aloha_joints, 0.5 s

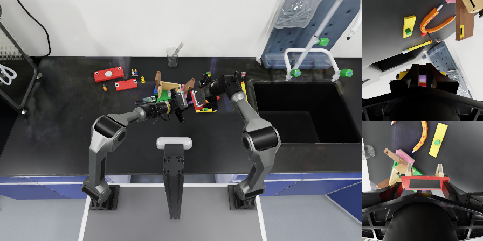R joints 16 101 -85 16 54 -102, 408 -135 207, 36 30 -88, -85 -28 -45, 76. L joints -32 119 -72 62 -27 -19, 419 -72 137, 47 -77 -43, 86 28 42, 11. Camera -199 -12 1038, 50 -2 -87, -1 -100 2
[-0.557, 2.079, -1.257, 1.081, -0.478, -0.334, 0.13, 0.274, 1.761, -1.480, 0.282, 0.937, -1.774, 0.88]

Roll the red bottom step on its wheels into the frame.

[-0.557, 2.077, -1.257, 1.081, -0.478, -0.334, 0.00, 0.243, 1.650, -1.511, 0.279, 1.044, -1.767, 0.89]
